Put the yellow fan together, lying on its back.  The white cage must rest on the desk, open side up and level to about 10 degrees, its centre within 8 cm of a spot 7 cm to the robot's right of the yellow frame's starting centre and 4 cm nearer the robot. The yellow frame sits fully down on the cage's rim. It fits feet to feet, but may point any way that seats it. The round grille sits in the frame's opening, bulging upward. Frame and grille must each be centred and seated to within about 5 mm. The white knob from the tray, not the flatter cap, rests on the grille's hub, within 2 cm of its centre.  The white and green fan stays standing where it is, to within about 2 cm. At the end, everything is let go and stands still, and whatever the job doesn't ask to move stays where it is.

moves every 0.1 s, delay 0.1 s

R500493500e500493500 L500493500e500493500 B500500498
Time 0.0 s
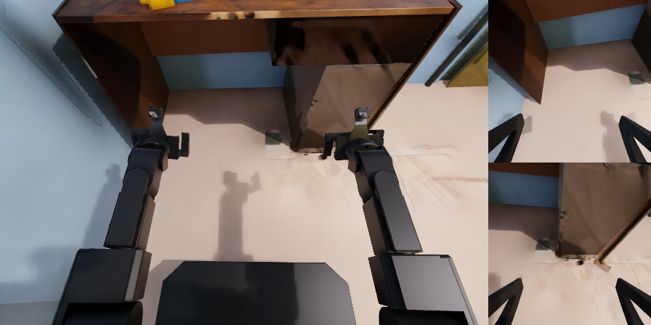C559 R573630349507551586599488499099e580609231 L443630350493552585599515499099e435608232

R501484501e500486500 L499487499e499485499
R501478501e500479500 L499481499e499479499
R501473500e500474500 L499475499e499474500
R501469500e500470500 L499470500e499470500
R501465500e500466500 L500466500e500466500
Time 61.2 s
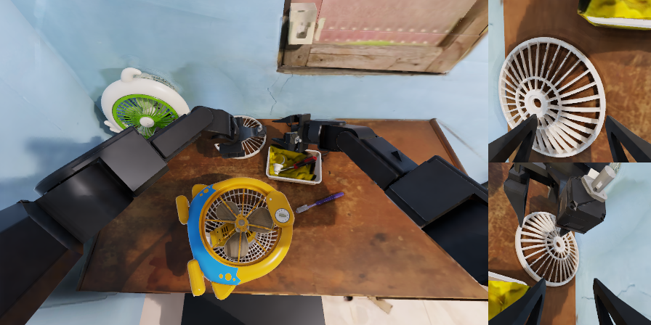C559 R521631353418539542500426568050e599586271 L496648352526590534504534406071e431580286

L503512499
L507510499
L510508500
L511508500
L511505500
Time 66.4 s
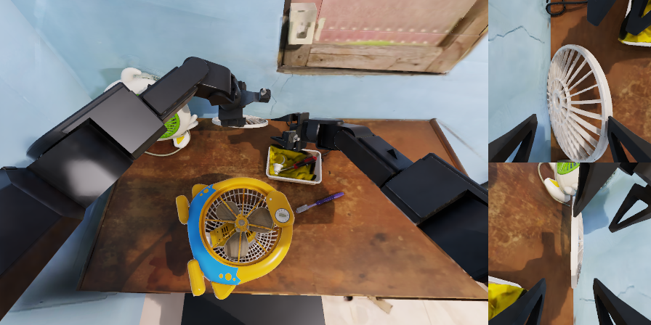C559 R520631356418538543501425566050e596586273 L498626364527591533499534406071e432569296

R485512518 L488502505500496500500
R486513515500500500500 L488502505500496500500
R487511512 L488502505500496500500
R487511509 L488502504500496500500
R489509506 L488503504500496501500
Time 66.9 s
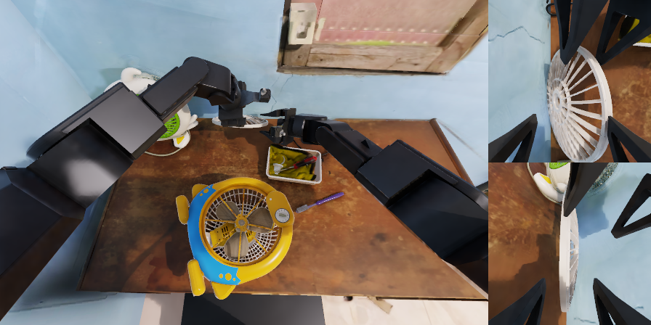C559 R512635363417535544502423564050e586585280 L498626364527590533499534406071e432569296

R491507505 L488502505500496500500
R496504503 L488502505500497500500
R499502501 L488502505500497500500
R500501500500500500460 L487503504500496501500
R500500500500500500460 L487504504499496501500
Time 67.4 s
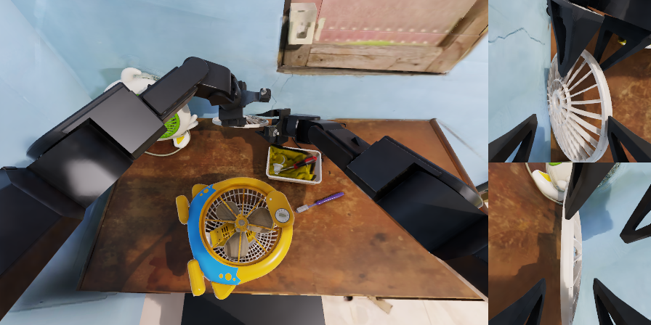C559 R509637365417535544502424565043e581585283 L498625364528590533499534406071e432569296

R500501500500500500464 L487504504499496501500
R500501500500500500485 L487504504500496501500
R500500500500500500490 L487504504499496501500
R500501500500500499490 L487504504499496501500
R500500500500500500490 L487504504500496501500
L487504504499496501500
L487504503499496501500
L487504504499496501500
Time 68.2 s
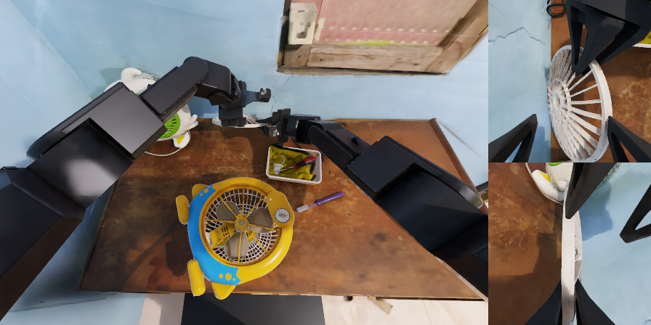C559 R509637365417535544502424565011e581585283 L498625364527590533499534406071e432569296

L487504504500496501500
L487504504500496501500
L487504503499497501500
L487503504500497501500
L487504504500496501500
L487504504499496501500
L487504503499497501500
L487504503499497501500
L487504504500496501500
L487504504500496501500
L487498495499497501500
L488490488500497501500
R500495495 L492478474
R500489489 L496471463
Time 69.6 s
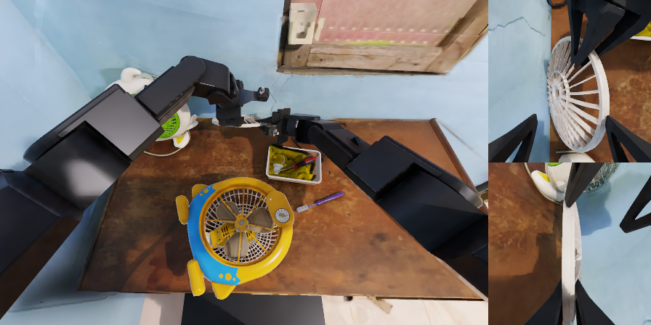C559 R509636365417535544502424564011e582585282 L495623361523592533502533406071e430570294

R500480481 L501460454502501497500
R503478474 L502453448502501497500
R505472462506499501491 L503454444503501497500
R505466454512499501491 L503460442503502497500
R508466443514497501491 L503472439500495492490e474506475
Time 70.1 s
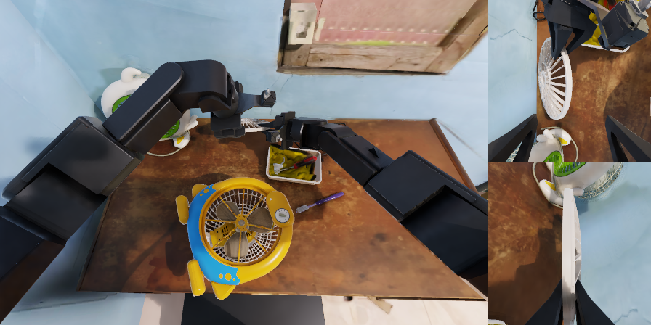C559 R511630354419537546500422563011e593588273 L496606337523592532504532405071e421579282

R510470439515497500491 L502480438497488488490e473509470
R511469439516498500491 L498494431495486487482
R511471437515497500491 L504502426493483483488
R509473436515497500491 L503505426492481482480e488530439
R509474437514498499491e528494450 L504500430493481481487e488522440
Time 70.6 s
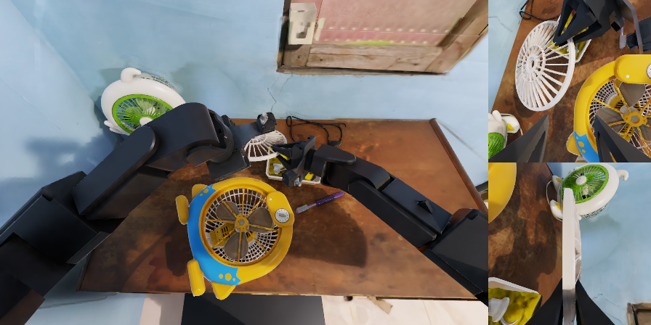C559 R519620328420527554497409541011e611589249 L498603308534589532539517410044e414589263

R503481435513497499491e521495452 L499501437495485486484
R500481437513498501491 L502505438493487487492
R497487445510499500491 L501501463496493492500
R492493446507498500491 L503496484499500496500e492496497
R486497447506498501491 L501492500e491491514
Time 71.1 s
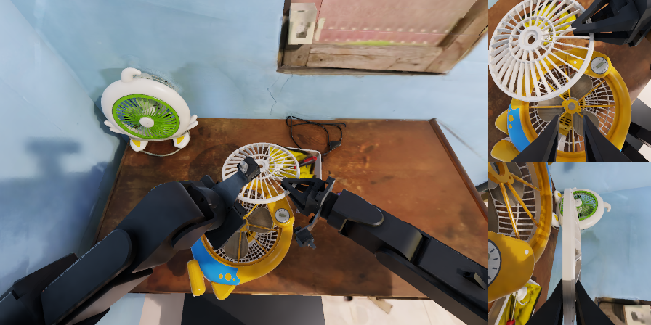C559 R521615298421518558491402518011e620587227 L499605285543583534563499423024e412598239

R484501448506498501491 L498495498501503500500
R483504451505498501491 L494499497
R482505455504499501491 L495499497
R483503465503500502491 L496499498e491492509
R486503472501500502491 L498499498e491491512
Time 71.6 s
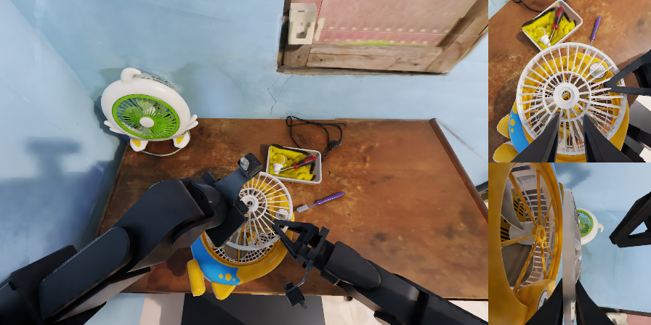C559 R513618276420513558490401507011e619588216 L499604285545583534562499422024e411596243

R493501485
R498501493 L501498501
hold
hold
hold
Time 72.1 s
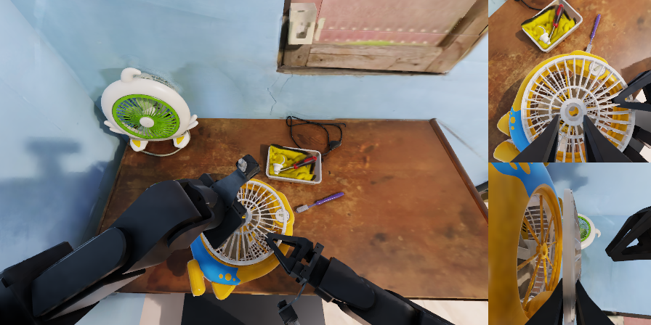C559 R512618273419512558490401507011e617590213 L499604284544583534561499421024e409595244

hold
hold
hold
hold
hold
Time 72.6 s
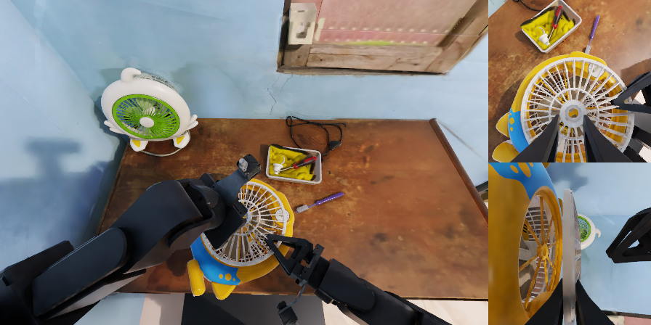C559 R512618273419512558490401507011e617590213 L499604284544583534561499421024e409595244

hold
R499502502 L500512500
R498504503 L501523501
R497508504 L499533500499499503500
R498509505 L498540498497499504500
R499509504 L498534498497499503500e496499494
R500508504 L496529499498499503500e495498497
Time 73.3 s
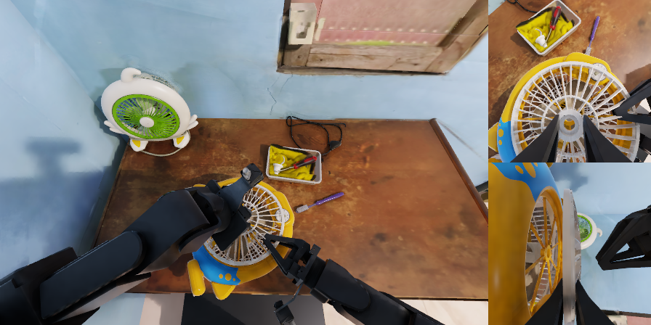C559 R511620273420512559491401508011e615591213 L501611285547581535561499421024e408595242

R500508504 L495523499499500503500
R500507503 L495519500498499503500
R500505503 L496514498498499502500
R500502503 L497510498
R499500503 L497508498
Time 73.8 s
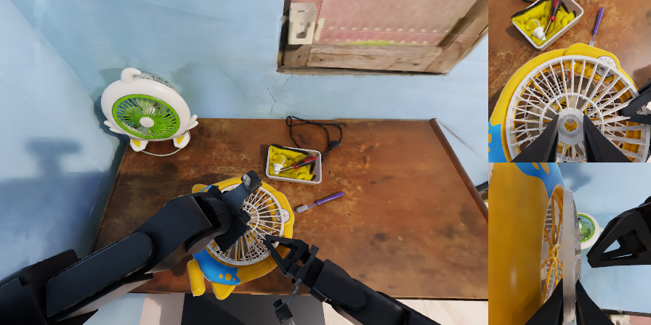C559 R511623273420512559491401508011e615592213 L501617285546581535561499421024e407594242

R499500503 L497508498
R499500502 L497508498
R499500502 L497508498
L498506499
L498503500
hold
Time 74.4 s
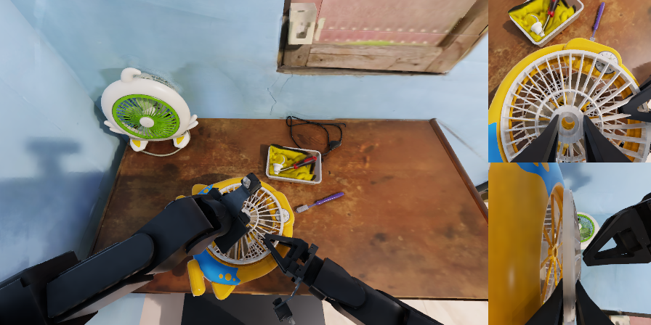C559 R511623274420512559491401507011e614592213 L500619285545582534561499421024e407594241

hold
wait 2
R500498501500500500514
R500496500500500500508
R503495498501500500513
R507496495501500500506
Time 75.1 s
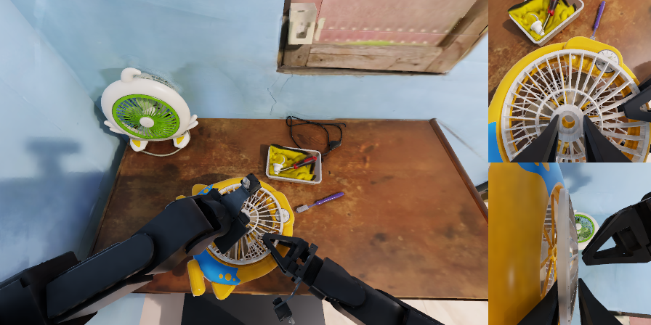C559 R511623274420512559491401507019e615591213 L500619285545583534561499421024e407594241

R512498492500500500505
R516500489
R521499484 L500503500
R524496482 L500505500
R530490480 L500509500
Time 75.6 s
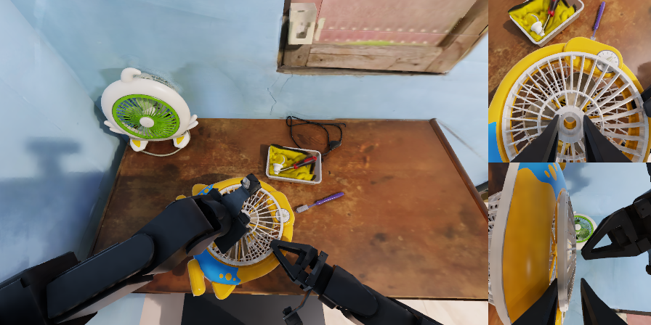C559 R517623268419512558490401506023e620587211 L500620285545582534561499421024e407594241

R533485478 L500510500
R526487483 L499510499
R518491488 L500509498
R509492496 L500506498
R504494498 L500504497
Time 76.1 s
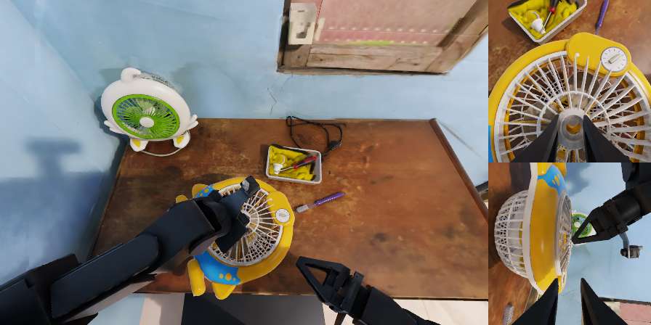C559 R527620261419512558490401507023e628578208 L500623286545582535562500421024e407594240

R503495500 L500503496
R503496500 L500503496
R503495500 L500504496
R503495500 L500503496
R502497500 L500503497
L500503497
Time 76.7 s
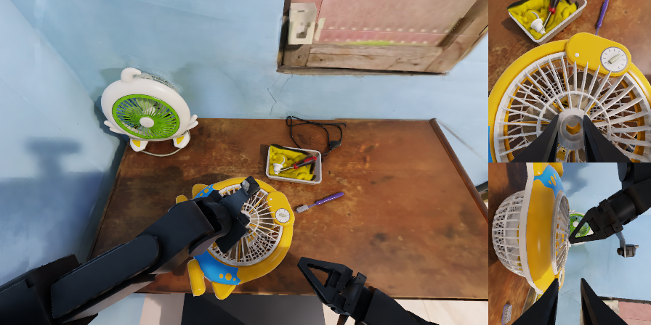C559 R527619261419512558490401506023e628577207 L500623286545582535562500421024e407594240

L500503497
L500503497
L500503498
L501502498
hold
hold
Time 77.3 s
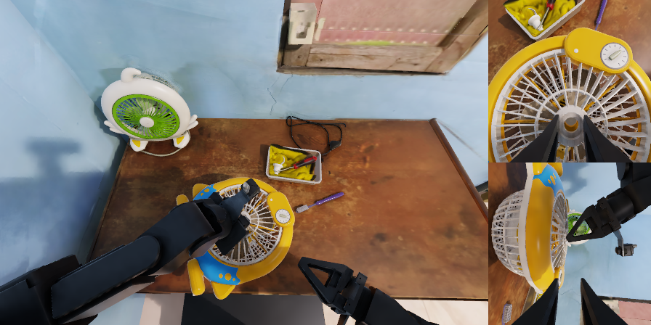C559 R528619261419512558490401506023e628577207 L500624285545583534561500421025e406594240

hold
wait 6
L501490502500500500509
L502481504500500500509
L511477522498493499511
L521475537495487499506
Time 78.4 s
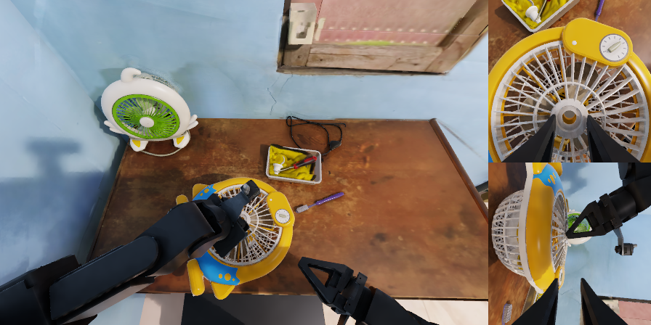C559 R528619261419512558490401507023e628577207 L498624284538588530564498423035e412596243

L536479556493482497500
L538491565490479498500
L536501568488477500500
L534502568488477501500e559492557
L531507563487477502500e553485555
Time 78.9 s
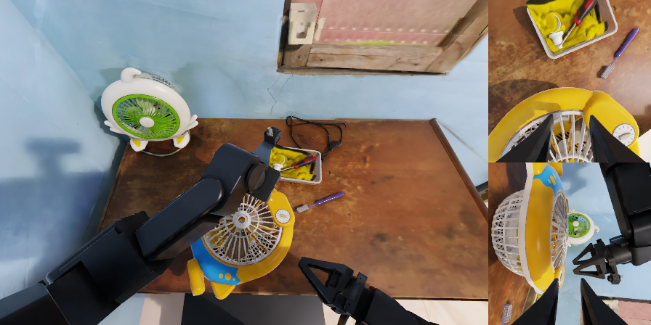C559 R528619261419512558490401507023e628577207 L515621310529593523587484454037e437601260

L527511560488479503500
L526523543491487501500
L520530533495493500500e526487522
L507534525498496501500e511489517
L503532524502499503500
